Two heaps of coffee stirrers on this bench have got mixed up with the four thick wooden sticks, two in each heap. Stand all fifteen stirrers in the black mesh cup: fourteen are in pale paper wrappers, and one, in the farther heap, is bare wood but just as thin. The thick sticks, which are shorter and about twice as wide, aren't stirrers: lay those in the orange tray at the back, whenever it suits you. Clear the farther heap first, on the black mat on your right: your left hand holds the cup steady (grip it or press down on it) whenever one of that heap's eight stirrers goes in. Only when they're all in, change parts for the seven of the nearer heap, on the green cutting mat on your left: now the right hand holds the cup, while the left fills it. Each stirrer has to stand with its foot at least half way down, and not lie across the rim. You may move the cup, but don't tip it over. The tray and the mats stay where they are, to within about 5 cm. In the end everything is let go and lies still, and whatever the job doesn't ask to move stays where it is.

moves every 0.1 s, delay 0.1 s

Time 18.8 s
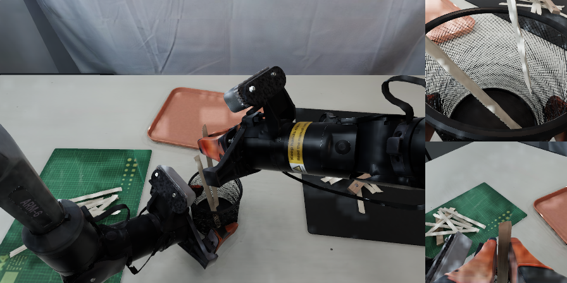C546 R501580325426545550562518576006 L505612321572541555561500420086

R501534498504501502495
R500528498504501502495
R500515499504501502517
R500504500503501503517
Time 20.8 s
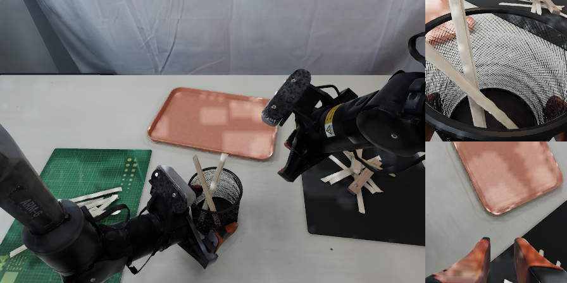C546 R544590343492583555562461568017 L505612321572541555561500420086

R568522530462499482500
R565521527461496491500
R554516521467494499500
R542512515474494504500
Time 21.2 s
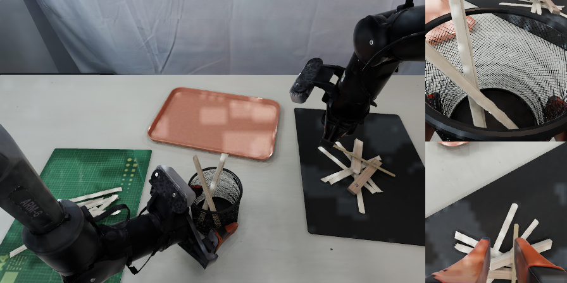C546 R565598354506598517555483581017 L505612321572541555561500420086

R524506506484496504500
R511501500492498502500
R503498498496499501500
R500496498
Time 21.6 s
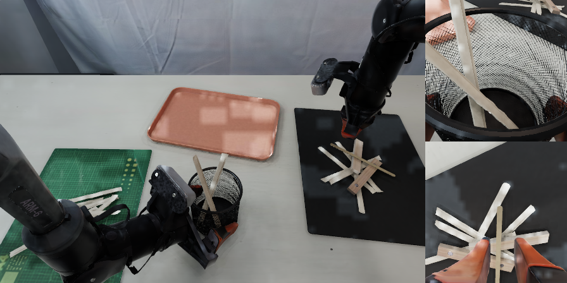C546 R571600356502600505553495585017 L505612321572541555561500420086

R501496498
R501497498
R501497499
R501498499
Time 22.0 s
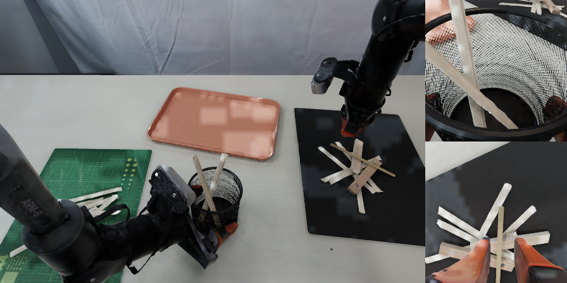C546 R571600356502600504553496585017 L505612321572541555561500420086

hold
hold
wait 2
R501516500499501500500
R501532501498501501500
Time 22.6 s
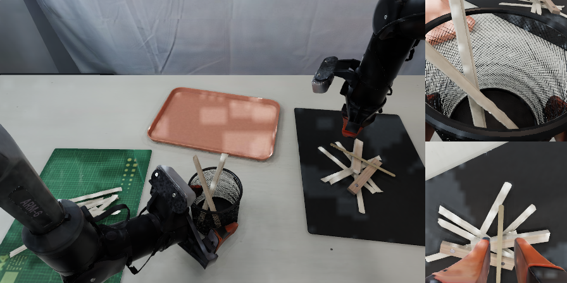C546 R571600356502600503553497585017 L505612321572541555561500420086

R501542501
R501544501
R500533501
R500523502
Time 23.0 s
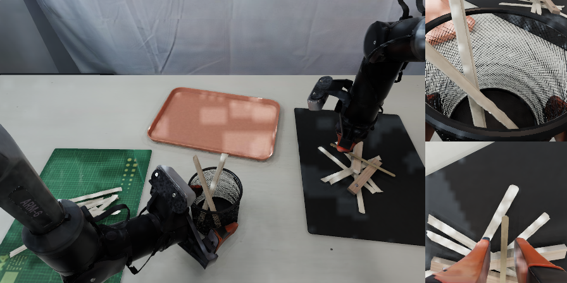C546 R571613355501600500554500584017 L505612321572541555561500420086

R500515502
R500511501
R500509500500500500483
R500507500500500500483
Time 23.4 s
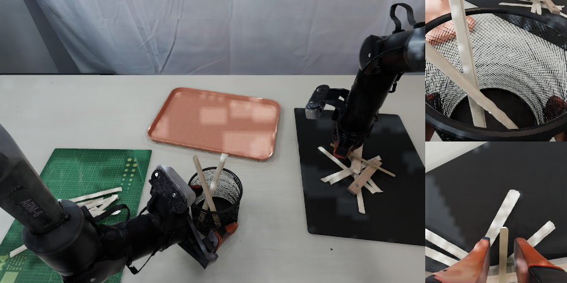C546 R571616355501600501554499584005 L505612321572541555561500420086

R500505499500500500496
R500504499
R500502499
R500501499499500500496
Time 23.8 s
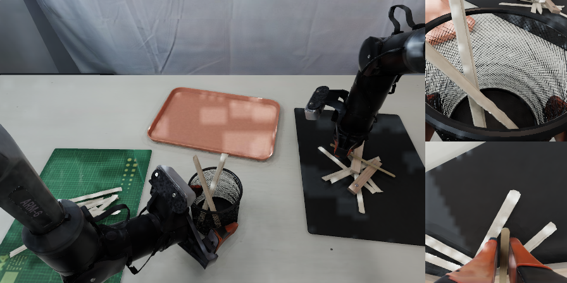C546 R572616355501600500554499584005 L505612321572541555561500420086

R500497499
R500492499
R501482499502500506496
R502472498505500513496
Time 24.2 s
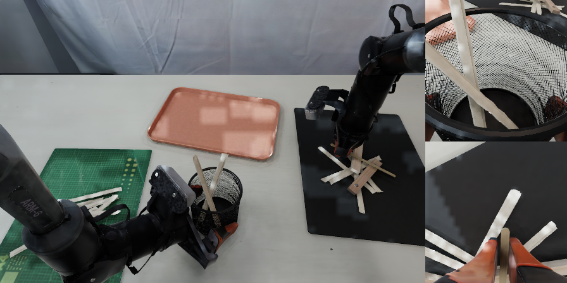C546 R572615355499600500554500584005 L505612321572541555561500420086

R505456497511500521496
R506447495514499527496
R505444494518499527496
R504445494520498526496
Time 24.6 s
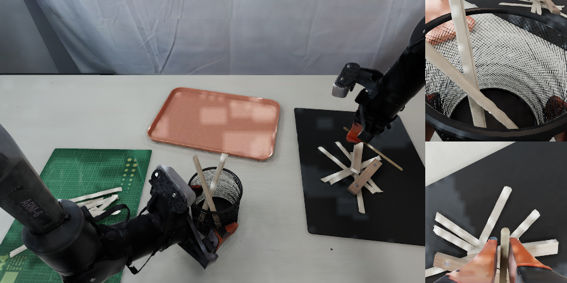C546 R575600355474595515556503583005 L505612321572541555561500420086

R500463495514498517496
R498481497507498509496
R496494497502499503496
R496498496
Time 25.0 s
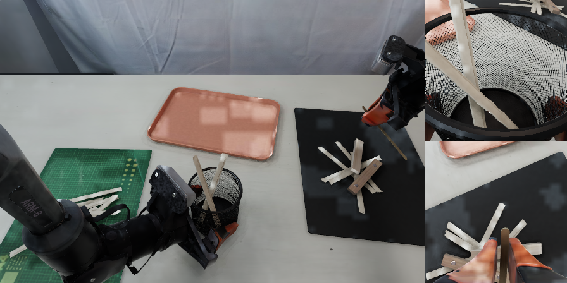C546 R576591355460588526555500583005 L505612321572541555561500420086

R496498496
R497498498
R497498498
R497499499
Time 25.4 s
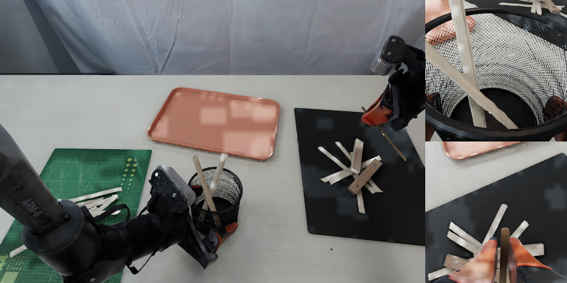C546 R575591354460588526555500584005 L505612321572541555561500420086

R498499499
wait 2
R487495495501504492496
R475490490502508485496
R463483486507512480496
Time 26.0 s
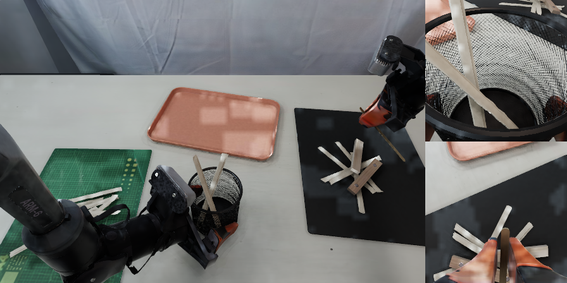C546 R570589351465590526556498583005 L505612321572541555561500420086

R459479487514515478496
R456477487521515484496
R455475488526513490496
R453473489529510501496
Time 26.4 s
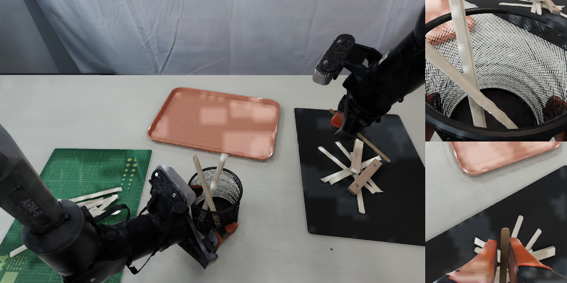C546 R553583344488589544562472573005 L505612321572541555561500420086

R451470490530507509496
R447469489529502518496
R444468488527499524496
R441468486520495530496
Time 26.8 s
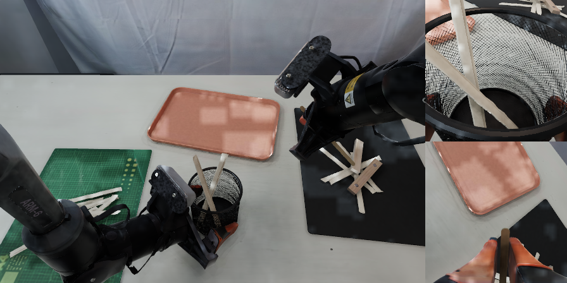C546 R538575339482570569570460559005 L505612321572541555561500420086

R438467484515491535496
R436467482506487537496
R436469479500485538496
R441474480495485533496
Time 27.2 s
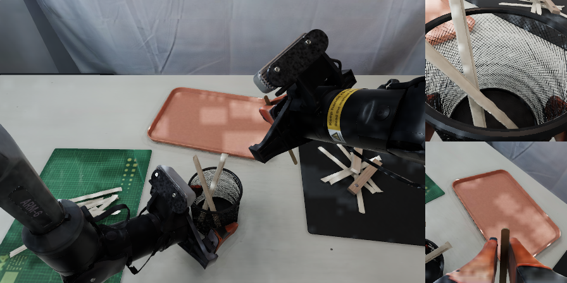C546 R519566334453550573576482562005 L505612321572541555561500420086

R454483483492487524496
R450488481486484524496
R459512485486485518496
R467533488488486514496
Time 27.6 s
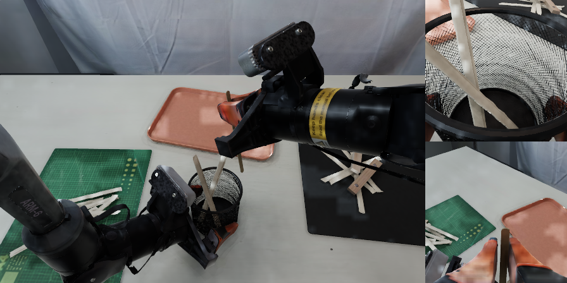C546 R504563328430542558567510573005 L505612321572541555561500420086

R483548495494492507496
R493554499498498503496
R498549501
R499543501503500502496
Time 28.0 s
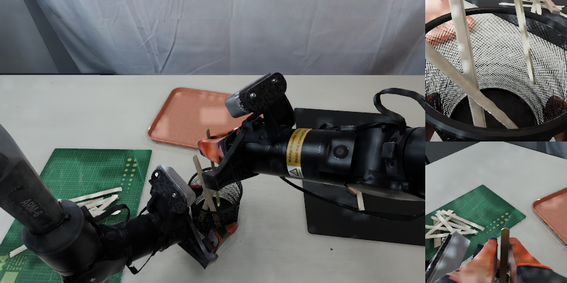C546 R501581326426543552564518575005 L505612321572541555561500420086

R498535499504500502496
R497530498504499502496
R497517499503499501517
R497507501503499502517
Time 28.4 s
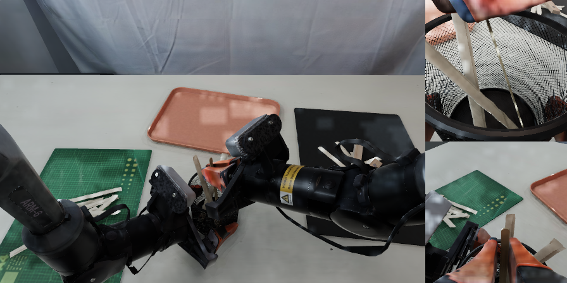C546 R501592325426542552563517576008 L505612321572541555561500420086

R501486497502499502512
R507472492500499502500
R527464498499507497508
R546465507498515492508
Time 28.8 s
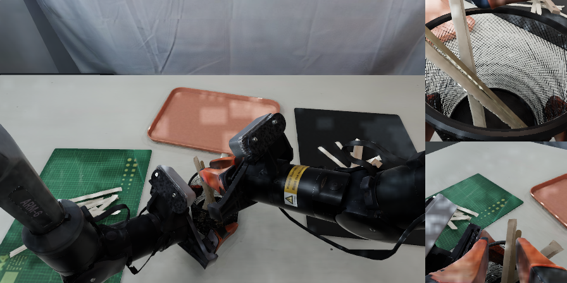C546 R503585324427541554564516575023 L505612321572541555561500420086

R562480521495525487505
R569493532492531485500
R571498539488534485500
R572498541485535487500
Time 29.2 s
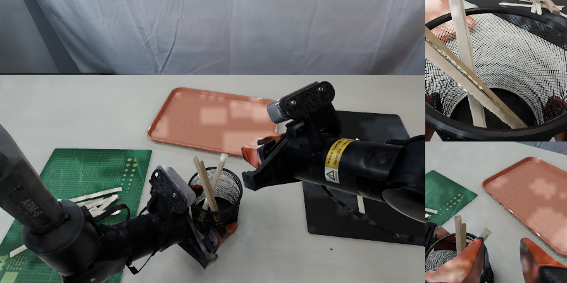C546 R525581332455556569586509550027 L505612321572541555561500420086

R571497540481535490500
R571497539479535491500
R571501539476534494500
R570503537474533497500
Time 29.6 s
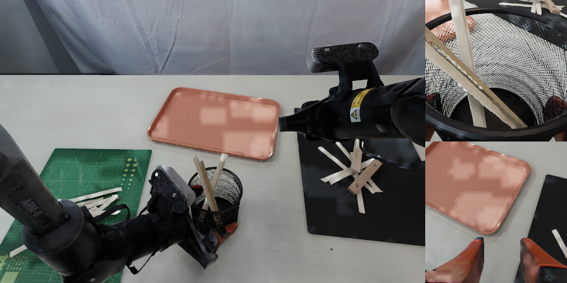C546 R549580344490575565599505510027 L505612321572541555561500420086

R570503536472532502500
R570503536472531505500
R569508535472528508500
R567514534472525511500
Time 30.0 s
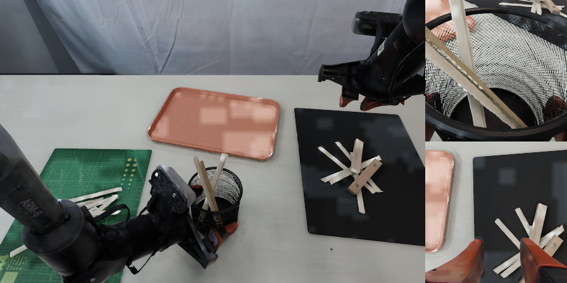C546 R571581356505592539596507471027 L505612321572541555561500420086

R548539523474517509500
R528561512475509506500
R512564503480503504500
R504555502485501502500
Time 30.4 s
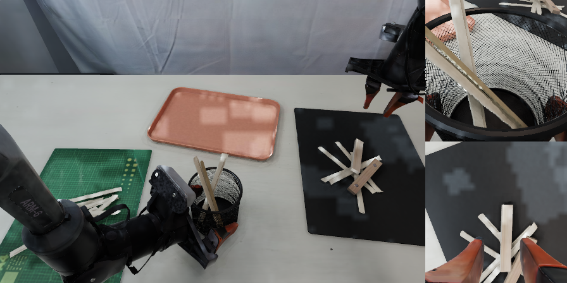C546 R583597361501600510589503455027 L505612321572541555561500420086

R503531503493500500500
R504512504
R504502505
R504500505
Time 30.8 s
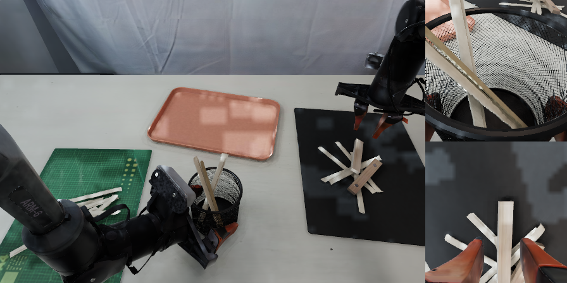C546 R583604361500600503589501455027 L505612321572541555561500420086

R504500505
R504500505
R503501504
R503501503
R503501502
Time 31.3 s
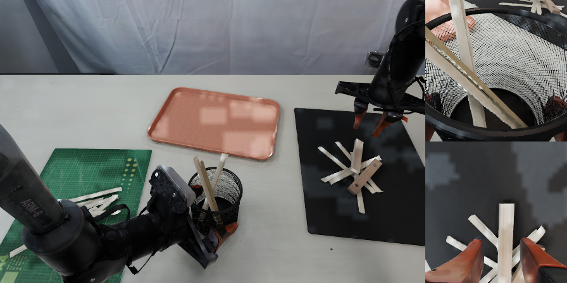C546 R583604361500600503589501455027 L505612321572541555561500420086

R502501501
hold
hold
R503514503499501500500
R504528506
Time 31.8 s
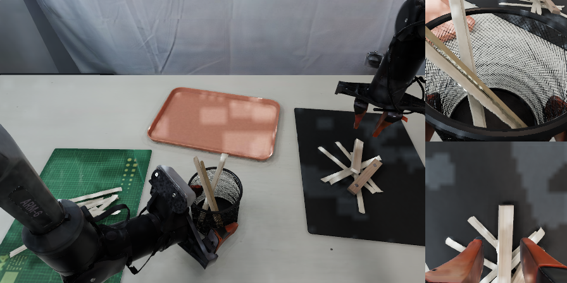C546 R584605362500600503589501455027 L505612321572541555561500420086

R504538503498501501500
R502541499497500501500
R500533496
R498524496
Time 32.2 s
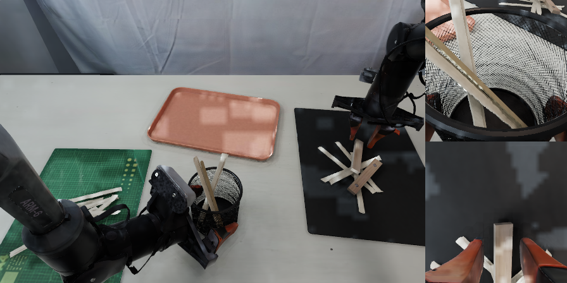C546 R585617363500600501589500454027 L505612321572541555561500420086

R498515497
R498511498
R498508498500500500472
R498508498500500500472
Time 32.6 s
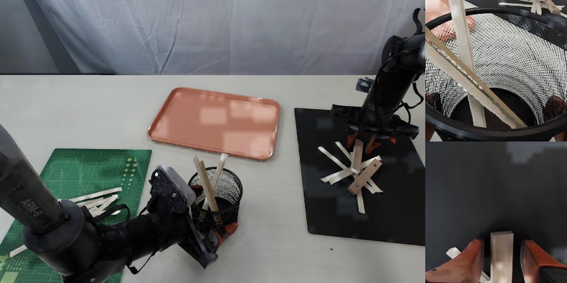C546 R586620362501600501589500454018 L505612321572541555561500420086

R496507497499500501483
R496507497499500501483
R496505497499500501483
R496504497
R496499497
R496494497
R496479497500500501490
R496464497502500500490
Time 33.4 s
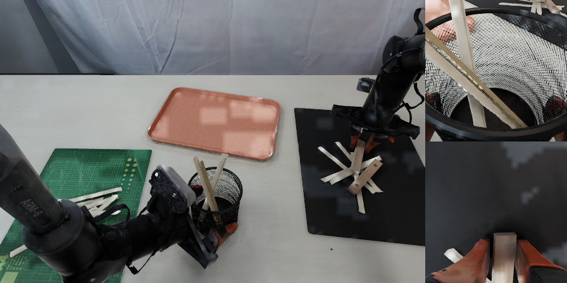C546 R586619362501600501589500454018 L505612321572541555561500420086

R496444499506500500490
R496432500508500500490
R496450499506499500490
R497472497
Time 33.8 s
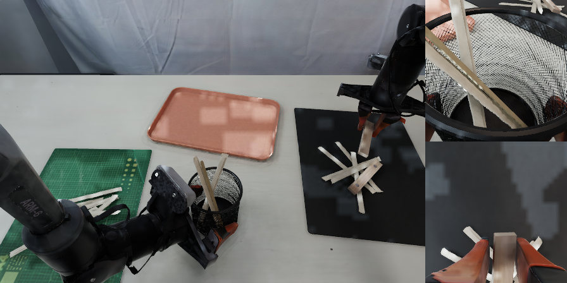C546 R585601363501600509589503455018 L505612321572541555561500420086

R497491496
R497497496
R497497497
R497497497
R498497497
R498498498
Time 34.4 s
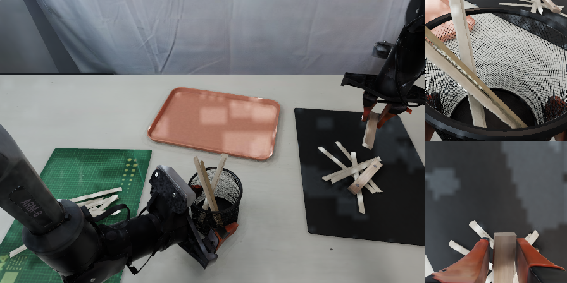C546 R585599363501600509589503455018 L505612321572541555561500420086

R498499499
R498500499
hold
hold
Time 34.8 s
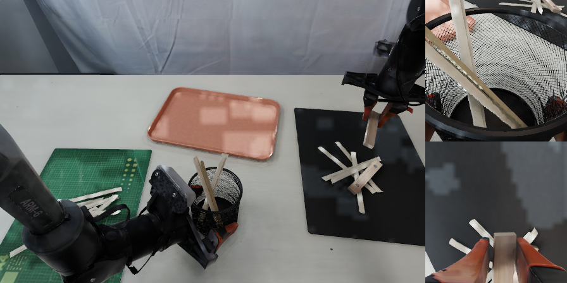C546 R585599363501600509589503455018 L505612321572541555561500420086

hold
R480498508502497499490
R460496516503494499490
R437493527507491499490
R424492535509490499490
R420494537510491499490
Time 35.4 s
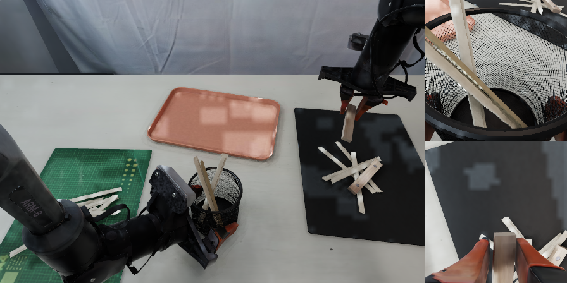C546 R567596369500599515593505465018 L505612321572541555561500420086

R421495537511492499490
R426501535510494500490
R431506534510496501490
R449523527506498500490
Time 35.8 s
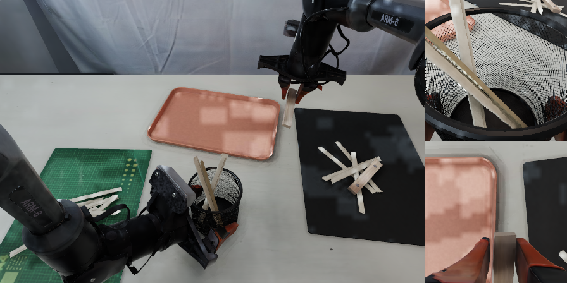C546 R540596381497597526597509476018 L505612321572541555561500420086

R463537520
R483547513498502498490
R494549510497503498490
R501544508497503498490
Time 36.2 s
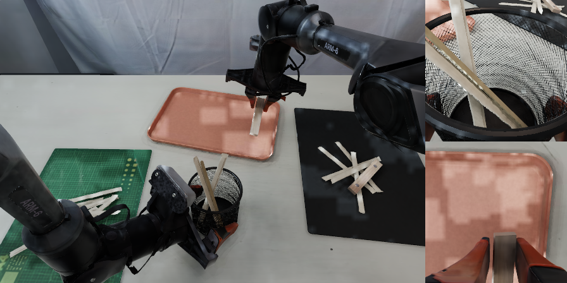C546 R531610383499597523597507477018 L505612321572541555561500420086

R502538507498503498490
R501523507500502499514
R501510507502502500511
R500502508503501500508
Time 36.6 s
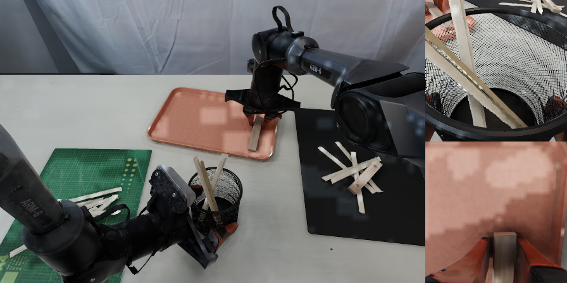C546 R531619383500598519597504475027 L505612321572541555561500420086

R500500508503501500500
R501500507
R501501506
R501486504503501500500
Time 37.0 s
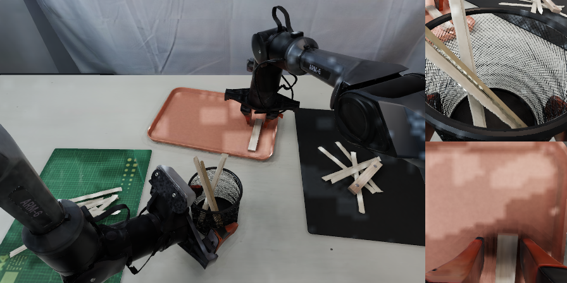C546 R531619384500598521597505475027 L505612321572541555561500420086

R501471503504500501500
R507456494504488498500
R514446484504476494500
R523459472500462488500
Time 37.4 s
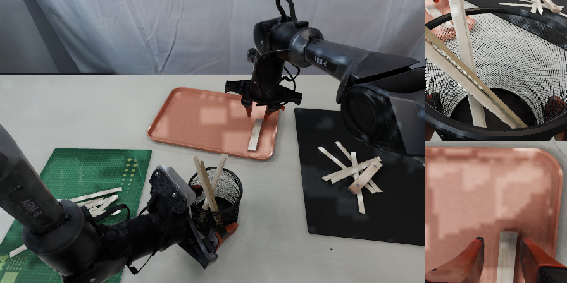C546 R532608384499597525599505485027 L505612321572541555561500420086

R530477465496454484500
R533493463494450482500
R533500462494448482500
R533501463494447483500
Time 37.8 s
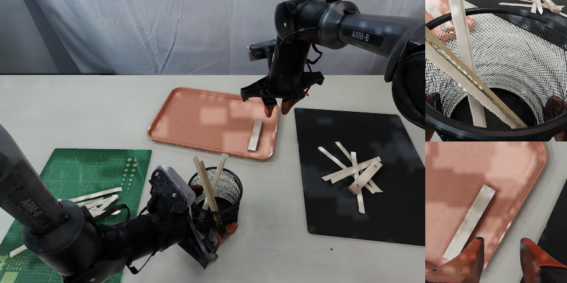C546 R541603371503598519592490537027 L505612321572541555561500420086

R532500463494446484500
R533499463494446486500
R533499463494446487500
R533500463494446488500
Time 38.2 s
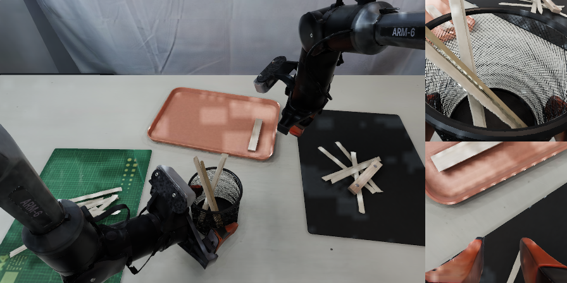C546 R551602359508599515553483583027 L505612321572541555561500420086

R532500462493446488500
R532501461493445488500
R533501460493445489500
R533501461493446490500
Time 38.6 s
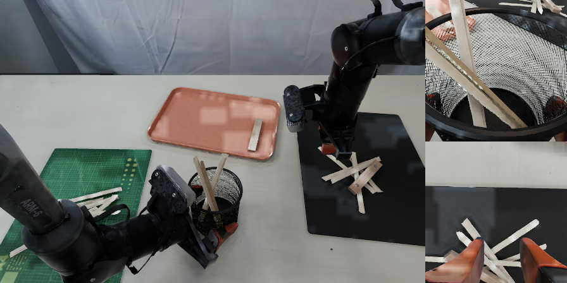C546 R561602346511599512494488599027 L505612321572541555561500420086

R532502461493448490500
R526502467494456492500
R522501473495464494500
R513501484497479496500
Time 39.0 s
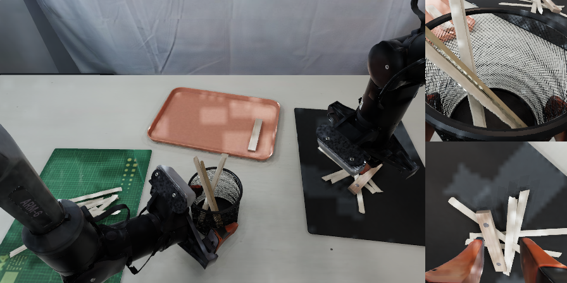C546 R570602335512599511445497584027 L505612321572541555561500420086

R507500491498489498500
R503501496499496499500
R502501497
R502501496
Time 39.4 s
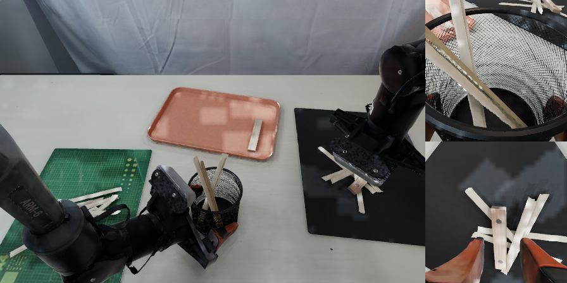C546 R571602334513598512438499578027 L505612321572541555561500420086

R502501496
R502501497
R502500498
hold
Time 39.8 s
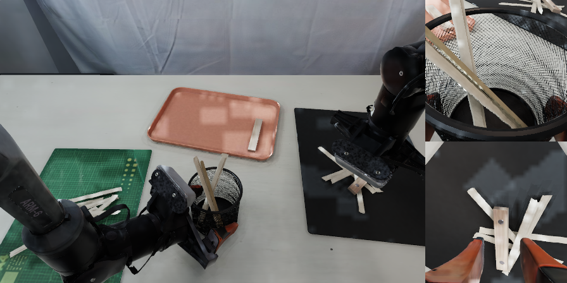C546 R571603333513599511437499578027 L505612321572541555561500420086

hold
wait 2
R501517501
R502533502498498500500
R503542504
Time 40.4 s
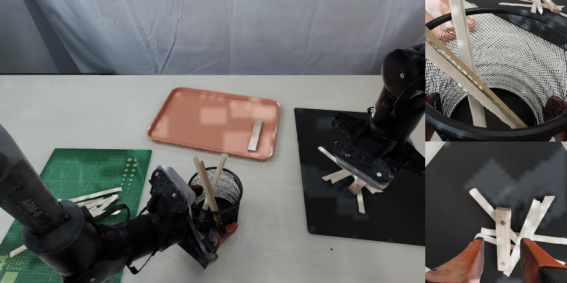C546 R572606333513599511437499578027 L505612321572541555561500420086

R504543505499497500500
R503532504
R502523503
R501515502
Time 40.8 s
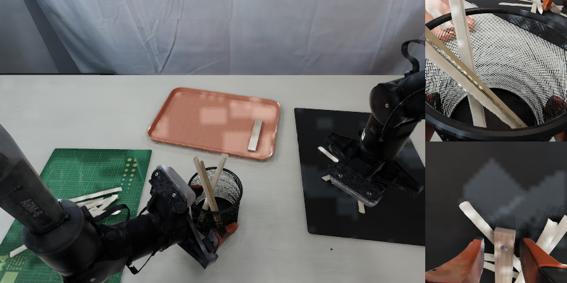C546 R572617334512599511435499576027 L505612321572541555561500420086

R501512501499501500500
R501509500499502500472
R501508500499502500472
R499506501500501500482
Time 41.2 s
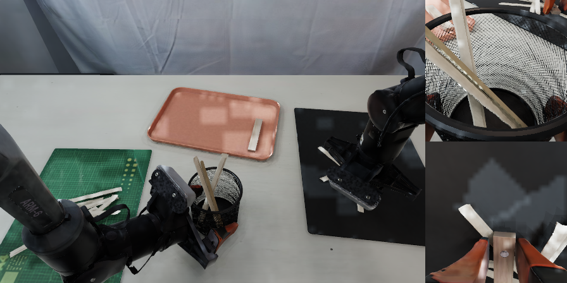C546 R573618334513599511435500576018 L505612321572541555561500420086

R499505501500500500482
R499504502500500500482
R499502502
R499498502
R499494502
R499478502501502500490
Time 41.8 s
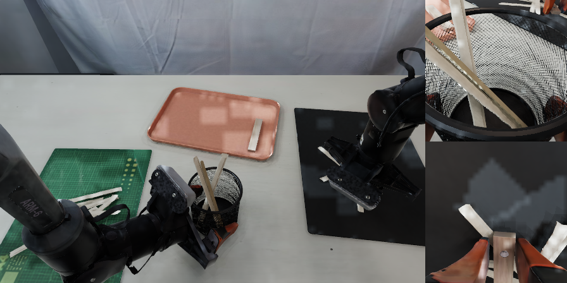C546 R573618334513599511435500576018 L505612321572541555561500420086

R499463503501504500490
R499446502501506501490
R498437500501508502490
R497455499500506502490
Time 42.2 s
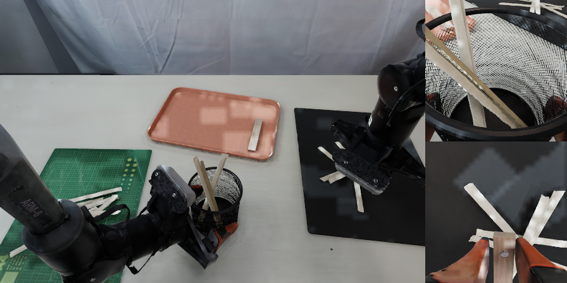C546 R574603336514598513438498578018 L505612321572541555561500420086

R498477498499504502490
R498493498
R498498499
R497498501
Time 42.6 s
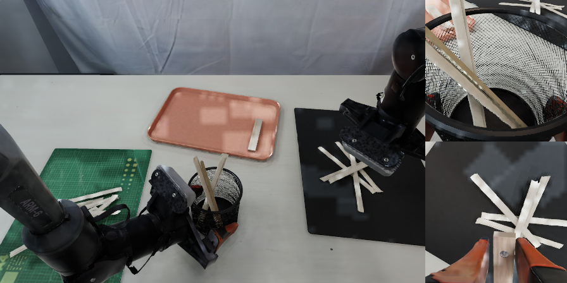C546 R574598335514598512440499580018 L505612321572541555561500420086

R497498501
R498498501
hold
hold
